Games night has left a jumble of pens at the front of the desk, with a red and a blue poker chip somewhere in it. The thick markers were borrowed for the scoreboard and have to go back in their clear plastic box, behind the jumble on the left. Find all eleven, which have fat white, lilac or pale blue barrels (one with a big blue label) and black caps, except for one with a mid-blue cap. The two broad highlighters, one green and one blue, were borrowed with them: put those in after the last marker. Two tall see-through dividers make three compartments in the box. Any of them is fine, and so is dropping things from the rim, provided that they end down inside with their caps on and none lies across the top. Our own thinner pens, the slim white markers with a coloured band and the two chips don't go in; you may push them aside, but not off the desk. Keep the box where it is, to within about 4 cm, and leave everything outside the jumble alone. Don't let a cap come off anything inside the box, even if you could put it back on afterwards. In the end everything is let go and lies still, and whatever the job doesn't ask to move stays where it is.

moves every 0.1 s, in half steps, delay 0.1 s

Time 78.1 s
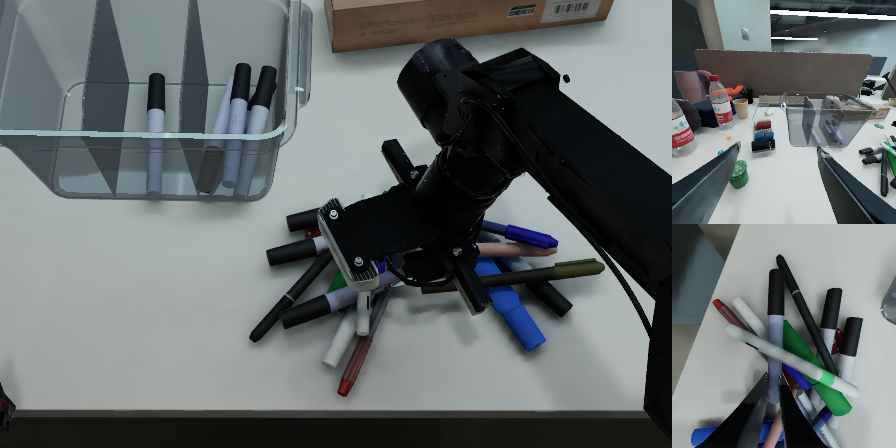C564 R518704337469594484458501591014 L428665317503502600600500497089

R509490504508500481490
R513484506510500478490
R520478509512500475490
R525474510512502475490
R531470511512502475490
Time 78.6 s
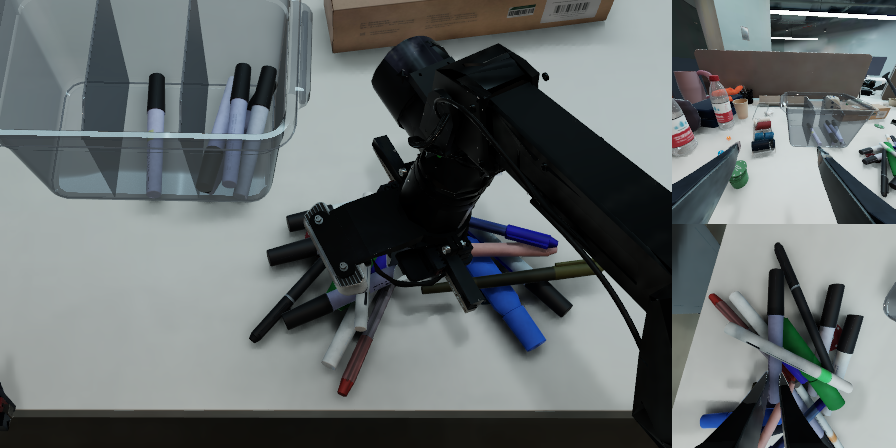C564 R519702338481598489458502591014 L428665317503502600600500497089

R534468514511500476490
R538470516510500482490
R539472514507500486490
R540474515506500487490
R543474519508500488490
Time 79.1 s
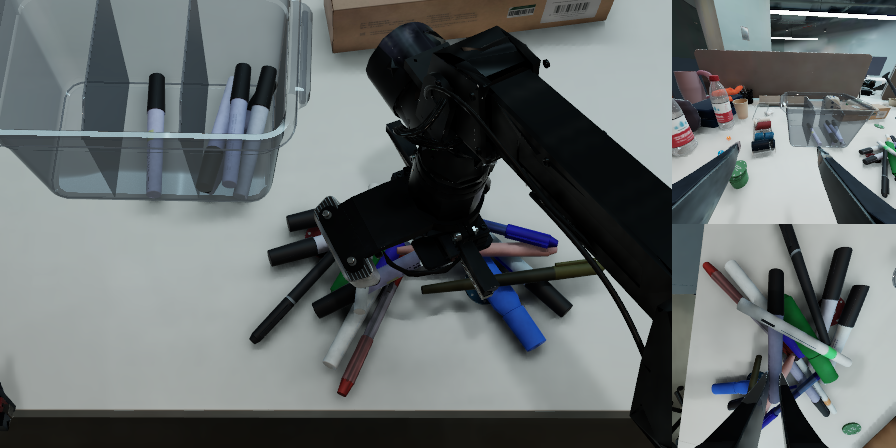C564 R526699340495600495459502591014 L428665317503502600600500497089

R543476519508498488490
R543474519508498488490
R539468517507498490490
R536462515506500492490
R529456510505498493490
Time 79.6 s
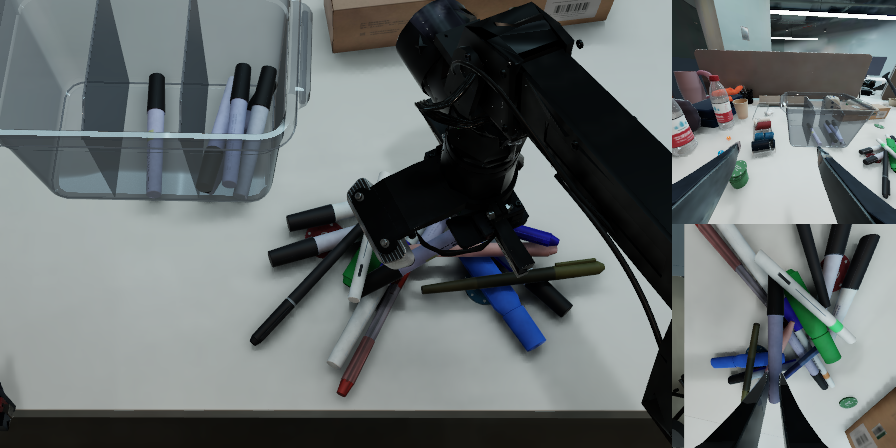C564 R534695344503600499459502591014 L428665317503502600600500497089

R523452506503498495490
R514446505502506501490
R507442505500516507490
R496448502498526513490
R491460499496534517490
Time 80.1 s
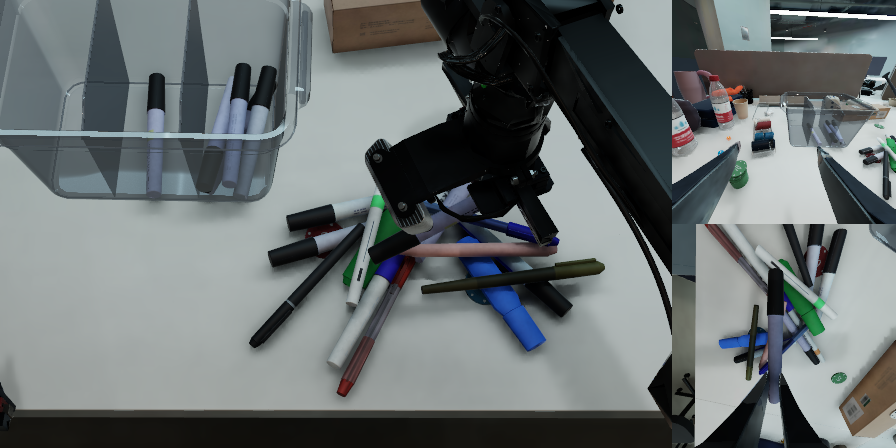C564 R537684347501600501464499593014 L428665317503502600600500497089

R487470498495538518490
R486472500495540521490
R483474503497540522490
R483472503497540522490
R488476504500526514490
